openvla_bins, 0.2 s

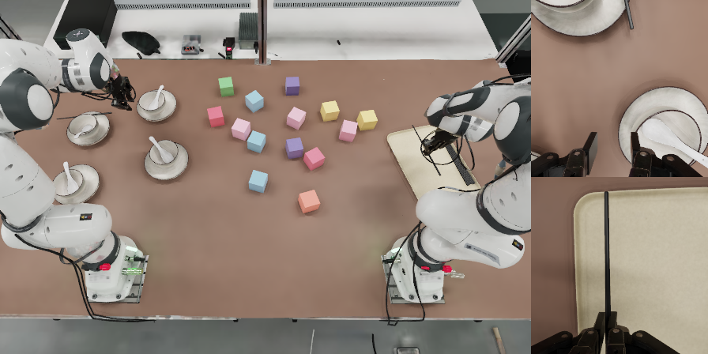R 634 -97 1185, -9 47 88, 97 -16 18, 6. L -554 -299 1242, 4 37 93, 10 -92 37, 36. Camera 1119, 0 -45 -89

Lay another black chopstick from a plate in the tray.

143 137 138 130 131 126 1 109 124 131 124 122 117 108
